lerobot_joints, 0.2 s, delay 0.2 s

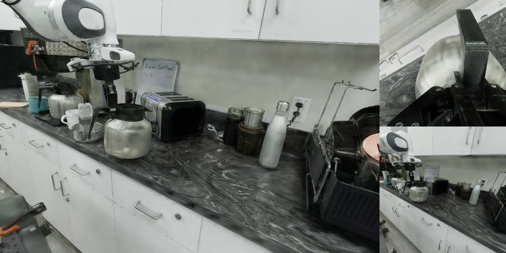R joints 16 -16 -1 -142 -4 129 38, 438 109 177, 5 -4 -100, 36 93 -2, 24. Camera 128 -471 379, 74 58 -35, 64 -76 9
{"j1.pos": 16.4, "j2.pos": -15.8, "j3.pos": -1.2, "j4.pos": -141.9, "j5.pos": -4.3, "j6.pos": 128.7, "j7.pos": 37.6, "grip.pos": 27}

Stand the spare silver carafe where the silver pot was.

{"j1.pos": 17.5, "j2.pos": -15.1, "j3.pos": 0.7, "j4.pos": -147.5, "j5.pos": -3.9, "j6.pos": 136.5, "j7.pos": 41.1, "grip.pos": 0}
